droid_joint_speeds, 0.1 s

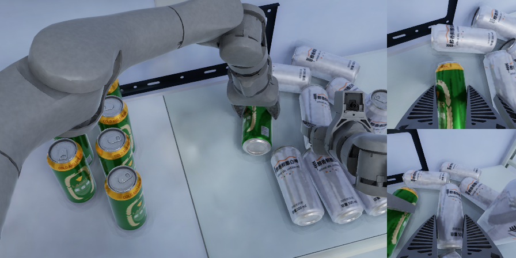R joints 20 -45 -152 -119 119 25 -43, 603 -194 52, 70 3 -71, 5 -100 0, 63. L joints 0 7 108 -49 -149 38 41, 636 -55 41, 26 -19 -95, -9 -98 17, 70. Camera 24 36 826, 57 6 -82, 10 -100 0

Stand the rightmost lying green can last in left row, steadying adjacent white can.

[0.00, 0.00, 0.00, 0.00, 0.00, 0.00, 0.00, 0.82, -0.02, -0.01, 0.01, 0.22, -0.09, 0.32, 0.01, 0.51]
